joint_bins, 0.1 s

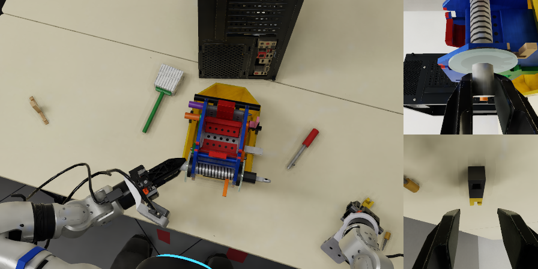R joints -24 -83 36 -2 -62 -21 40, 310 -312 46, 55 -25 -80, 44 90 1, 36. L joints -38 86 -70 -43 22 17 31, 267 71 168, 74 -67 0, 0 0 -100, 18. Camera 81 -28 942, 31 10 -95, 30 -96 0

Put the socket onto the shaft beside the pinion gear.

126 133 130 134 123 127 126 114 128 128 128 128 128 128 128 0
